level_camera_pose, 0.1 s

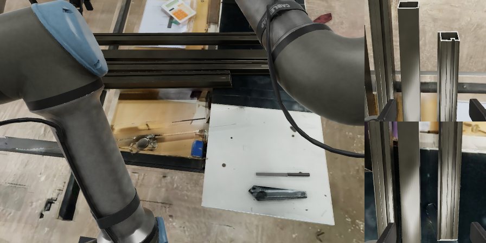R 191 606 694, 1 100 0, 6 0 100, 87. L -367 604 727, 0 100 0, 6 0 100, 87. Camera 751, -6 89 46, 100 6 0
R548652423501600500506500600087 L408651432500600500506500600087

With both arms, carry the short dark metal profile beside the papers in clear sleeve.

R547650423501600500506500600087 L408650431500600500506500600087
